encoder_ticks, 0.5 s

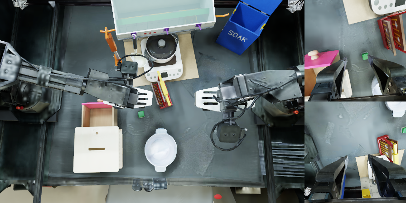R joints 10 -12 18 0 82 -79, -48 -174 205, 1 1 -100, 0 100 1, 43. L joints -8 11 14 10 67 -102, -24 89 100, 17 0 -99, -2 -100 0, 45. Camera -177 14 870, 20 0 -98, 2 -100 0
2157,1913,2255,2048,2981,1150,43,1959,2169,2208,2164,2807,892,45

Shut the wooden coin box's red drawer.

2157,1913,2255,2048,2981,1150,43,2049,1974,2418,2091,2833,946,55
